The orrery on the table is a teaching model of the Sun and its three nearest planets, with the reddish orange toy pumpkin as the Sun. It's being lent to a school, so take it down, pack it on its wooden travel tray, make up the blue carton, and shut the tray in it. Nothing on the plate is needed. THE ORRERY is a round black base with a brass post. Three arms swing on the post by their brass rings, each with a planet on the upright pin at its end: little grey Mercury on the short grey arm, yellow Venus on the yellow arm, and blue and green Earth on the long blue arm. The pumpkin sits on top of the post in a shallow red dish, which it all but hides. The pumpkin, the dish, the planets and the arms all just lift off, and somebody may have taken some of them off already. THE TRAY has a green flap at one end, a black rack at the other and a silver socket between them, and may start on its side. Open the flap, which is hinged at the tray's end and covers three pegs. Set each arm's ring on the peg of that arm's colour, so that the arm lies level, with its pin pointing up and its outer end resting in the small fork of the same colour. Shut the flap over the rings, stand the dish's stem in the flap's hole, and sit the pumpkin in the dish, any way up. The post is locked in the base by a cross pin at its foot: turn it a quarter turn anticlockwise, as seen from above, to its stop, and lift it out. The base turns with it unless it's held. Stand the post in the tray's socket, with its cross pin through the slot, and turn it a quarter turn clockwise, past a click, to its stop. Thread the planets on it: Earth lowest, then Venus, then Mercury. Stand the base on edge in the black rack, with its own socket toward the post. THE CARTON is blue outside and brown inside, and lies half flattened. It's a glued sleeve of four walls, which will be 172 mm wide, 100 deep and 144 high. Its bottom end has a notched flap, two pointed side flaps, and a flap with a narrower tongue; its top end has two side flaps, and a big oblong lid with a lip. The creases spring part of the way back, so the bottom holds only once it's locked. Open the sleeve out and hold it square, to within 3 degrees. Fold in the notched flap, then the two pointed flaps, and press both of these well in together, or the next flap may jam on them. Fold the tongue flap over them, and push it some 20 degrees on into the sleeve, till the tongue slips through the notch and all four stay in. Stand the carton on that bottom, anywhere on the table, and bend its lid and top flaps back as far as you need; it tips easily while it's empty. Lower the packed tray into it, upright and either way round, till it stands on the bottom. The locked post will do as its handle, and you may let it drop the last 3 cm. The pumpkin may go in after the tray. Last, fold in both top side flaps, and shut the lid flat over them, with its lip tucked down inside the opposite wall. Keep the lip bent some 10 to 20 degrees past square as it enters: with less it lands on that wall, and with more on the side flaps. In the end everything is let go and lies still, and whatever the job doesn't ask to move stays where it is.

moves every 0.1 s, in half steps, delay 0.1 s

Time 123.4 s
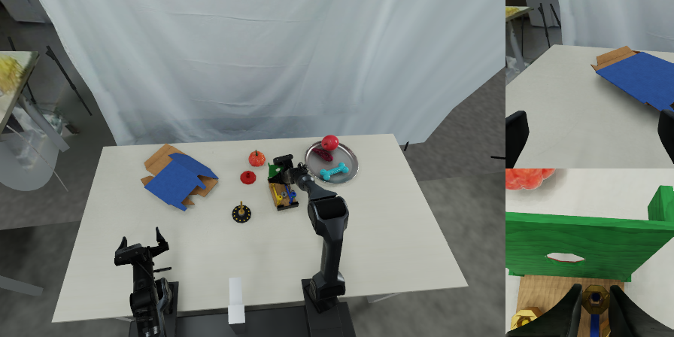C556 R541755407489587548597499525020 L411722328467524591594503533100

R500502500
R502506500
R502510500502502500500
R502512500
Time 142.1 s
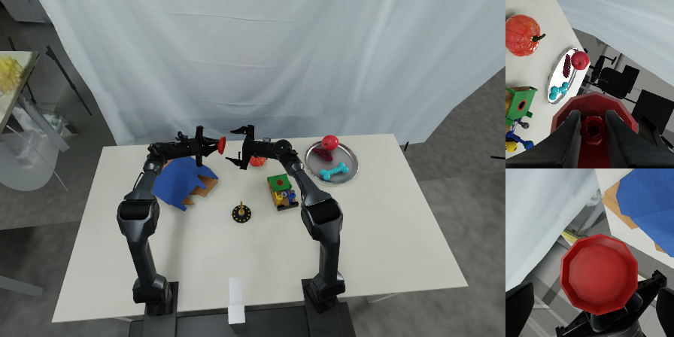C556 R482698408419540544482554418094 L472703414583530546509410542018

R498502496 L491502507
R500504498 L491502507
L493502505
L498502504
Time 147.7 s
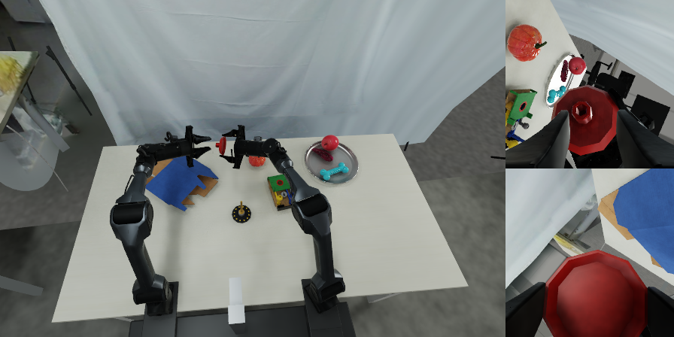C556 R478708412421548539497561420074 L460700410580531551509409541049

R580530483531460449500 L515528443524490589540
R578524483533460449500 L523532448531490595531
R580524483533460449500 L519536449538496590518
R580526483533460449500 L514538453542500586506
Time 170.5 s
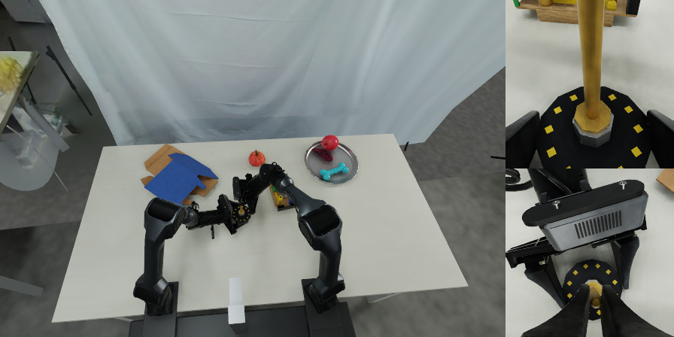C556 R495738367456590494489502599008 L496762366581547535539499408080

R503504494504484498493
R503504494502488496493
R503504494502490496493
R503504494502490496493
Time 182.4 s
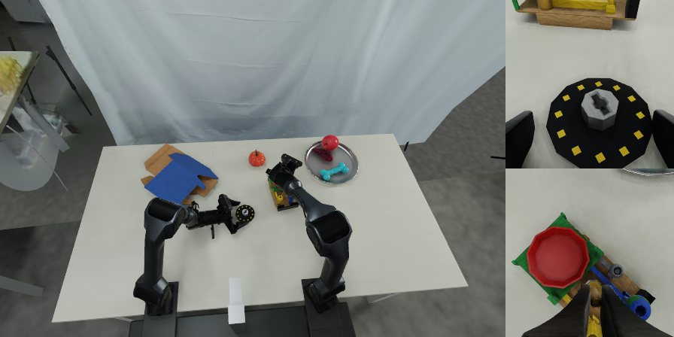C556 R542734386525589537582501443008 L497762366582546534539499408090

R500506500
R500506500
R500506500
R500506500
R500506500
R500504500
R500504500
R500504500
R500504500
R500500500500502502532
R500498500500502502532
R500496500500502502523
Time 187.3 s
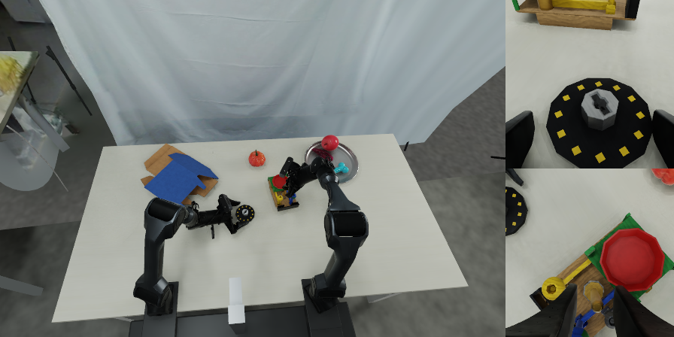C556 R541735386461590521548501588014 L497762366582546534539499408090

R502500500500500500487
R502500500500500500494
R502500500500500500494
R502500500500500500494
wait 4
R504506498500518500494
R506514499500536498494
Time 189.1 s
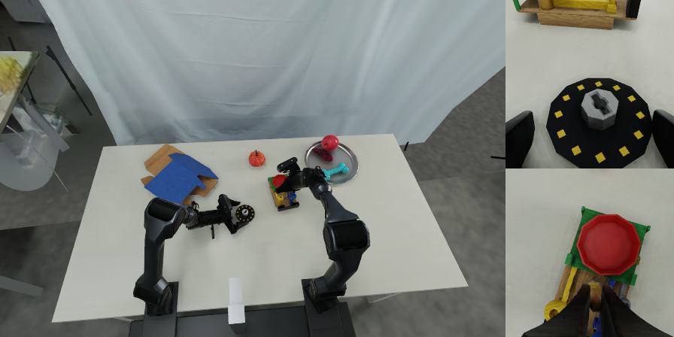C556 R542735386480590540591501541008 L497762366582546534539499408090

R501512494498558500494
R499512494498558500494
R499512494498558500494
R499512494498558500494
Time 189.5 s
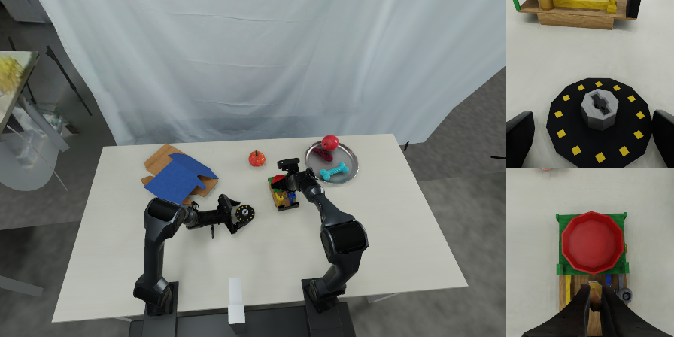C556 R542735386494589545599502510008 L497762366582546534539499408090

R499512494496558500494
R499512494496558498494
R499512494496558498494
R501512494496560498494
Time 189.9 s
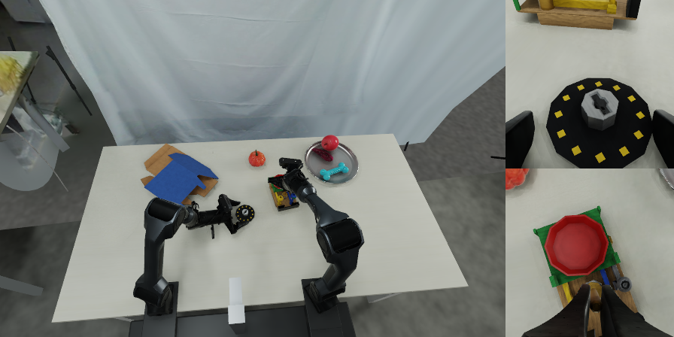C556 R542735386508590544597502477008 L497762366582546534539499408090

R501512494496560498494
R499512494498558498494
R499510494498552498494
R497510494498548498494
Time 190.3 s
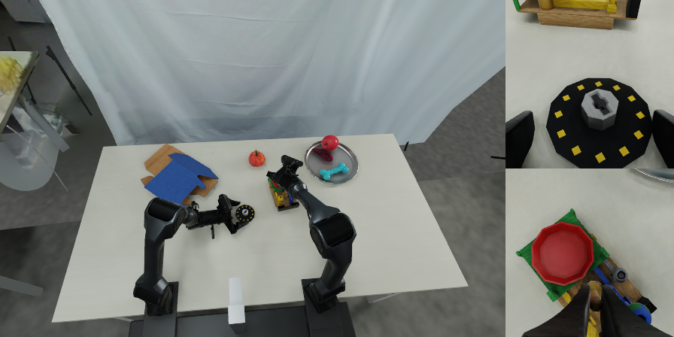C556 R542735386521590539585502447008 L497762366582546534539499408090

R496510496498536498494
R496510496498526498494
R496512496498516498494
R496512496498508498494
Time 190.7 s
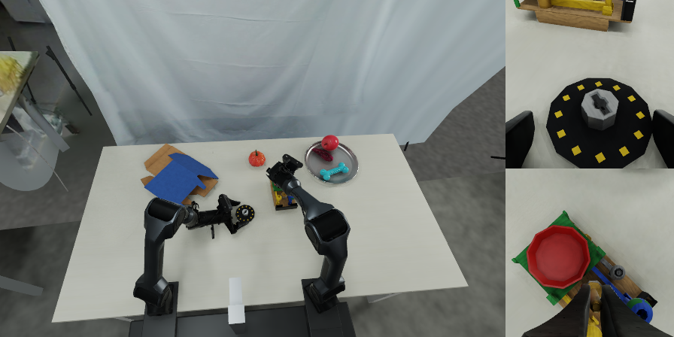C556 R542735386527590534576502435008 L497762366582546534539499408090

R496512496
R496510496
R496512496
R496510498
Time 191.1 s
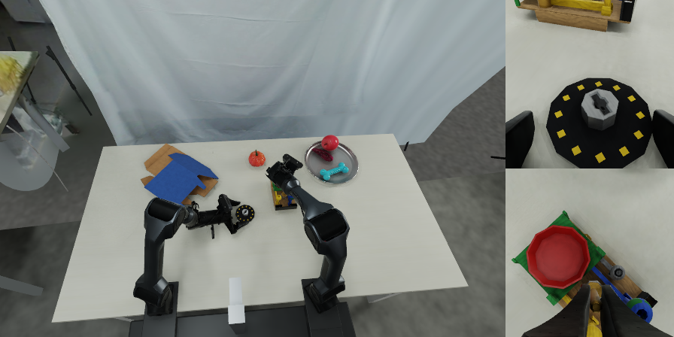C556 R541735386528590534575502434008 L497762366582546534539499408090

R498510498
R498510498
R498508498
R498508498
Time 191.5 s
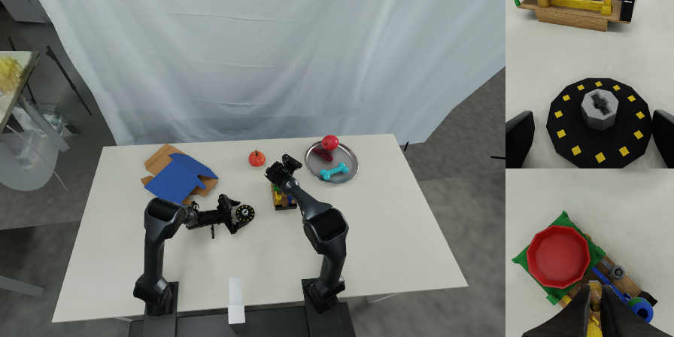C556 R541735386528589534575502434008 L497762366582546534539499408090

R500508498
R500508498
R500508498
R500508498
R500506496
R500506496
R500506496
R500508496
R500506498
R504500500498500500524
R506494501498500500524
R506492501498500500517
R506478505
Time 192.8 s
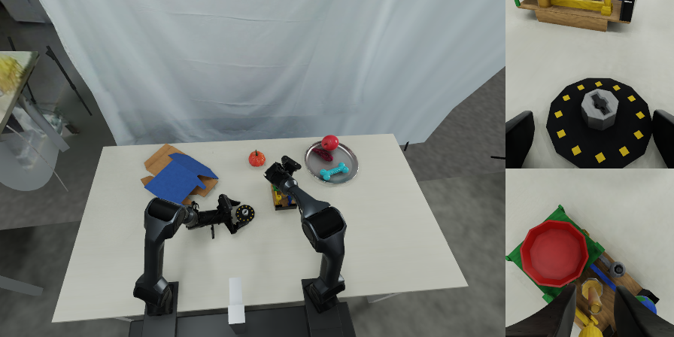C556 R541738385529590531574500433030 L497762366582546534539499408090

R500450500
R493426493506496501500
R499430468508480497507
R505442444512460495507
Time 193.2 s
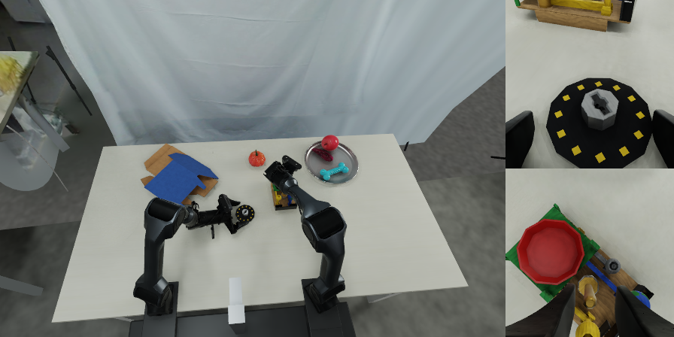C556 R541734383529591531573499432033 L497762366582546534539499408090

R512468433514450495500
R516486439517446493500
R514486461516456495500
R508482477514464495500
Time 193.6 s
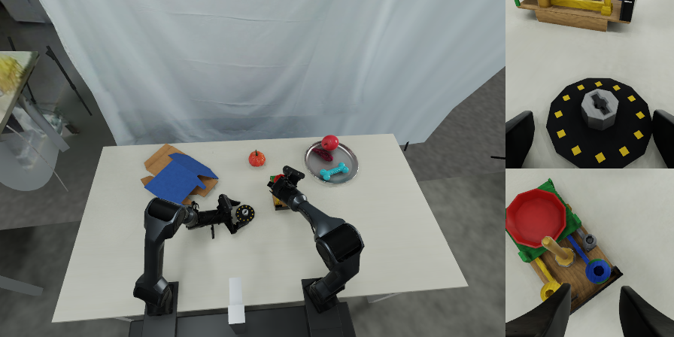C556 R544735370524589539587499450036 L497762366582546534539499408090

R503476494512476497500
R500472504510484499500
R497472508510488499500
R497472508508488499500
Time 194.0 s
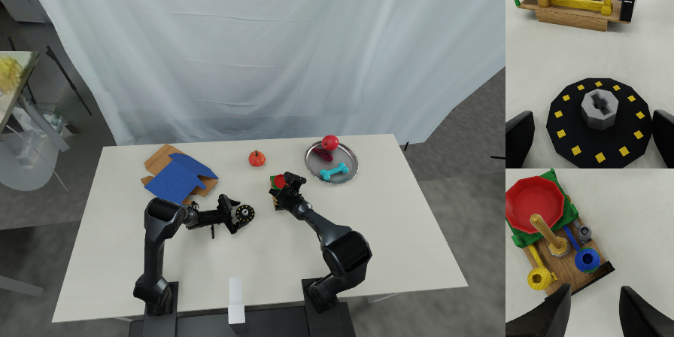C556 R545735368522588542589499455036 L497762366582546534539499408090

R497472508508490499500
R499472508508490499500
R497478508508492501500
R497486506506494501500
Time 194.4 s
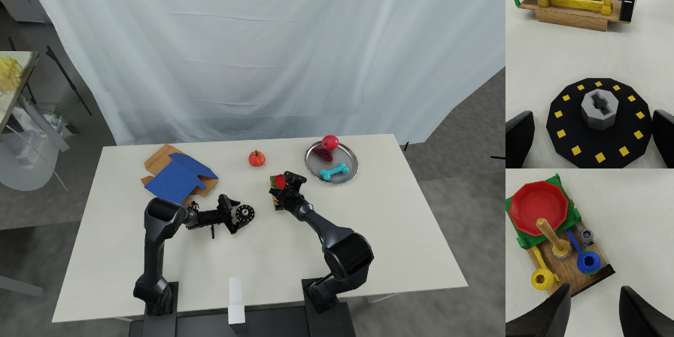C556 R545733369521587545591500458036 L497762366582546534539499408090

R498492504
hold
hold
hold
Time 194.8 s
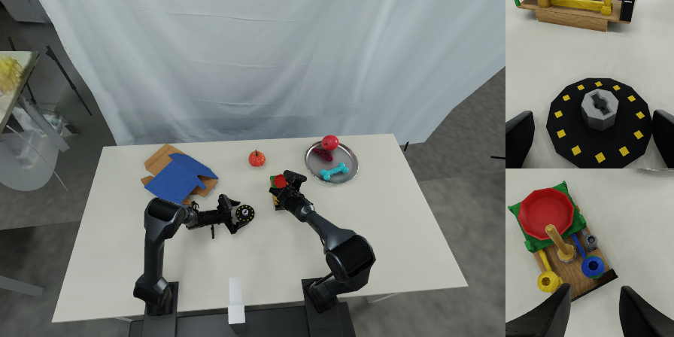C556 R544732370520586546591501459036 L497762366582546534539499408090

R507522513
R510538521498502500500
R512544525
R514544523
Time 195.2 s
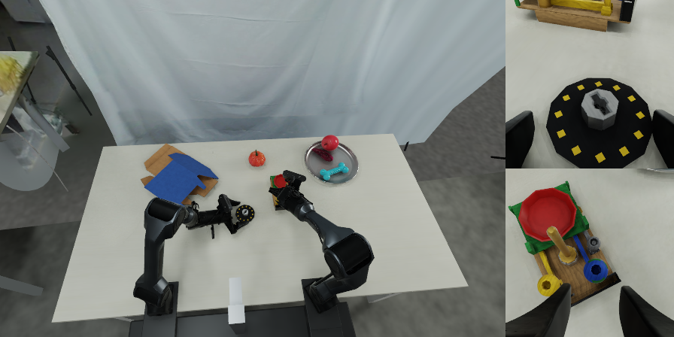C556 R545735372519586546592500461036 L497762366582546534539499408090

R512540521
R512536517
R511530515
R511526511
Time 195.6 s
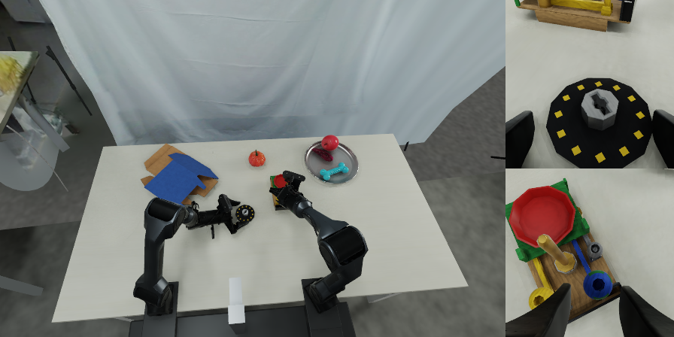C556 R546740375519586546592500461036 L497762366582546534539499408090

R511524511
R511524509500506500500
R511524509500506500500
R511522509
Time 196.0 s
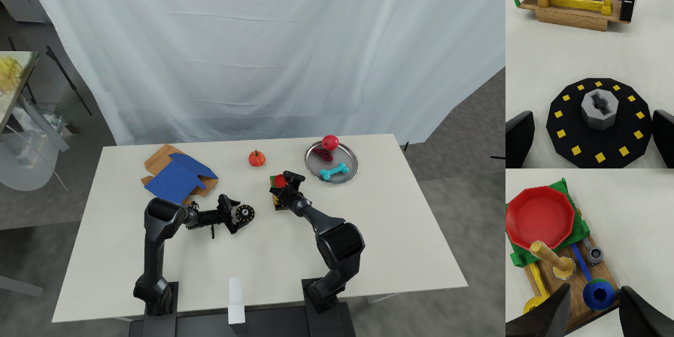C556 R546743376520586547592500461036 L497762366582546534539499408090

R510516505
R508512503
R508510501498506502495
R508510501498506502495
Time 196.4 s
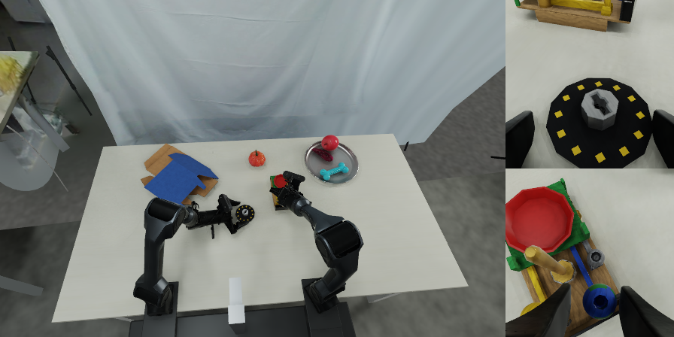C556 R546744377520586547592500461035 L497762366582546534539499408090

R508508501498504502492
R506508499498504502492
R504506498498504502492
R502506498498504500492
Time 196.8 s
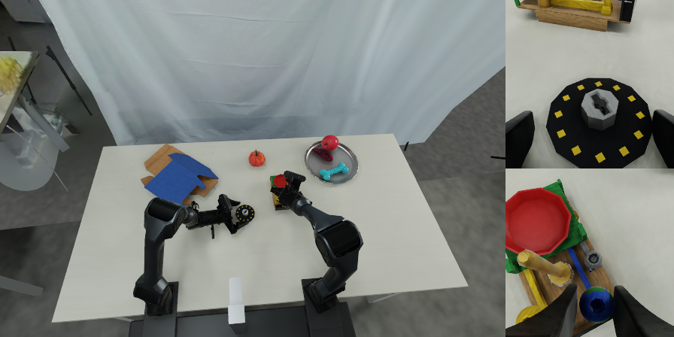C556 R547744377520586547592500460024 L497762366582546534539499408090

R500504498498502500492
R500504498498502500495
R502504498498502500495
R502504498498502500506
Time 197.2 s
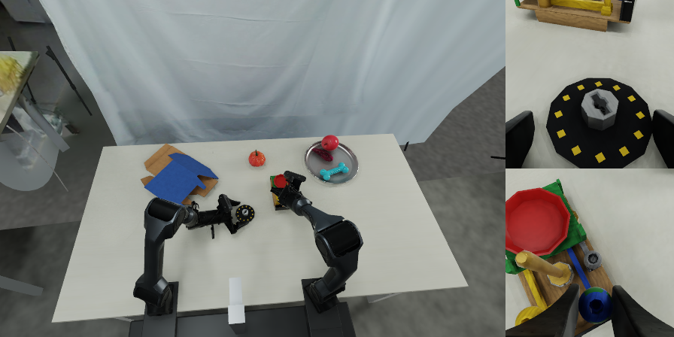C556 R547744377520586547591501460024 L497762366582546534539499408090

hold
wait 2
R498494500500500500500
R498486500502500502500
R498474502
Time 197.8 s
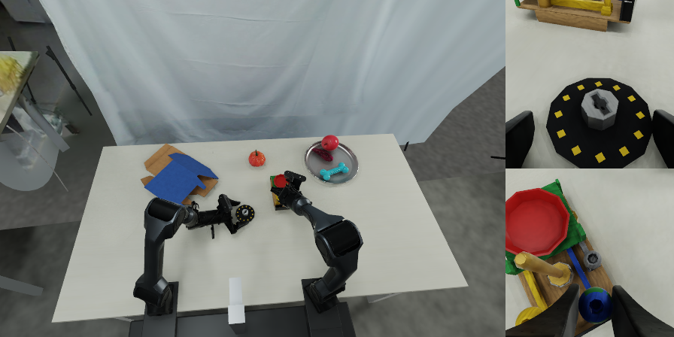C556 R547744377520586546591501458024 L497762366582546534539499408090

R498464502
R495436506502492498500
R495412512502488498500
R490396517504478498500
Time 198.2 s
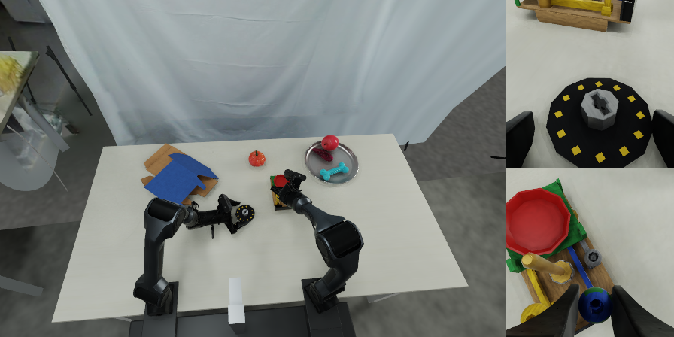C556 R546739377519588544592500460024 L497762366582546534539499408090

R488392521506470501500
R484416527506460501500
R481438530506456499500
R479458532508454499500
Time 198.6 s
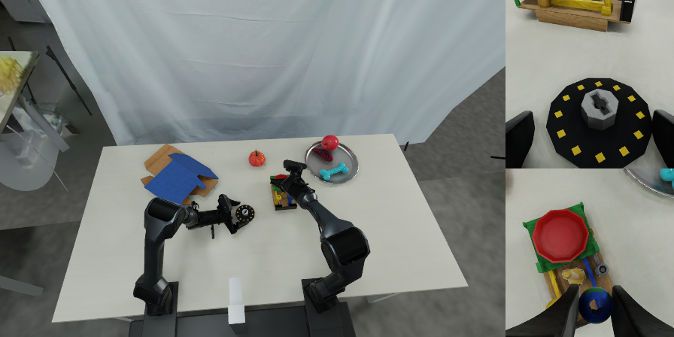C556 R545729380512588545597500476024 L497762366582546534539499408090

R477466534510456501500
R479470532510464501500
R484478527510472501500
R486484523510478501500
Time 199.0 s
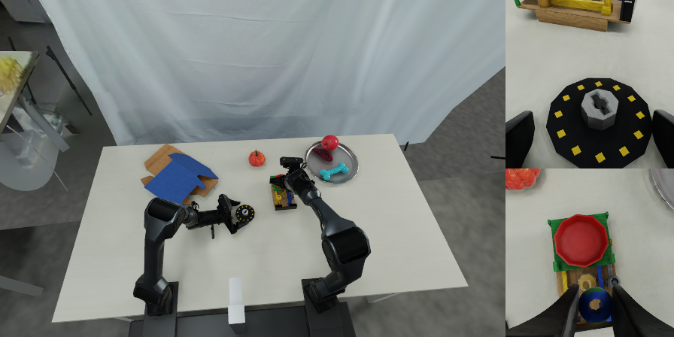C556 R542728383502588547600500495024 L497762366582546534539499408090

R490488521510482501500
R492492517508486501500
R495494514508492501500
R497494510508494501500
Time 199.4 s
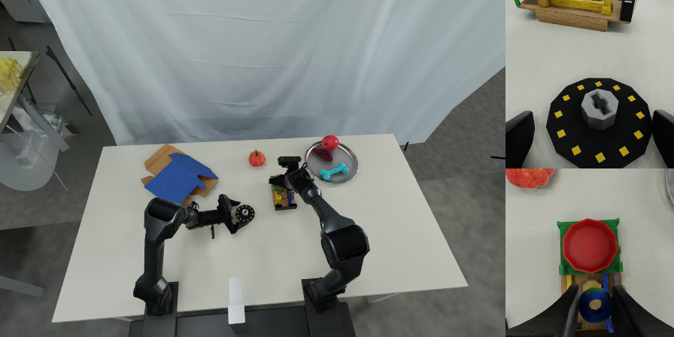C556 R541729385499588548600501501024 L497762366582546534539499408090

R497494506506496499500
R500494502506496499500
R500494502
R500494500
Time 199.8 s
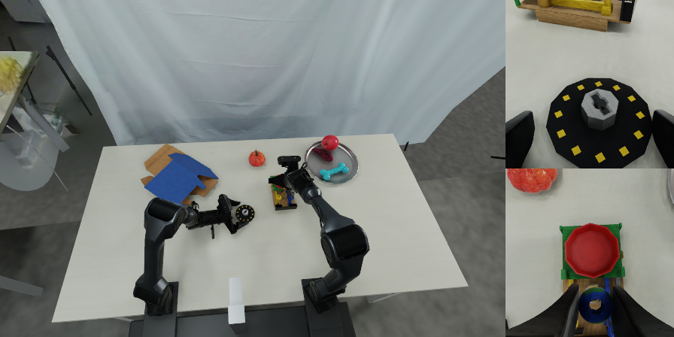C556 R541729386498587549600502502024 L497762366582546534539499408090

R502494500
R502494500
R502494498
R500494498
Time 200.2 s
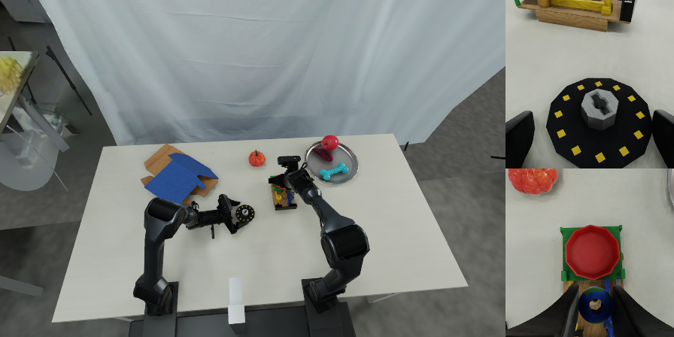C556 R541729386498587550600501502024 L497762366582546534539499408090

R500494500
R500494500
R500494500
R498494500
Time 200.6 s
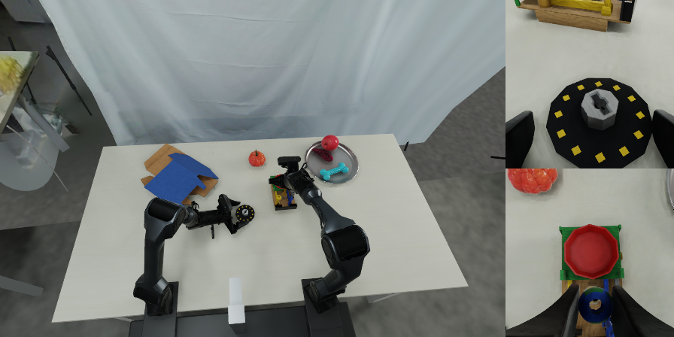C556 R541729386498587550600501503024 L497762366582546534539499408090

R500496502
R498496502
R498496502
R498496502
R498496502
R496498504
R498502504498500500500
R498504502
R498506502
R498510502
R500512504496502500500
R500514502
R500512502
R500508504
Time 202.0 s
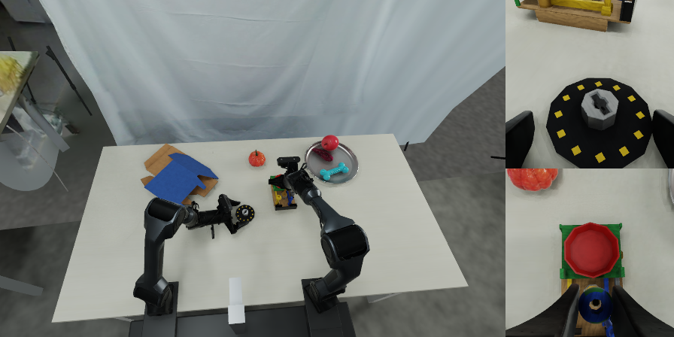C556 R541730386498587549600500503024 L497762366582546534539499408090

R500508504
R500508502
R500504502
hold
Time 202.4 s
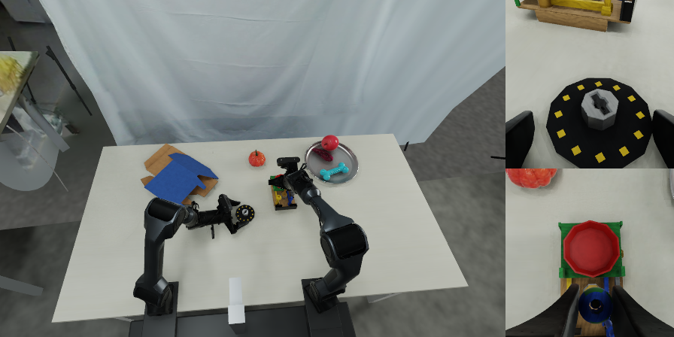C556 R541731386499587548600500503024 L497762366582546534539499408090

hold
hold
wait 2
R498508498502500500500
R498516496504500500500
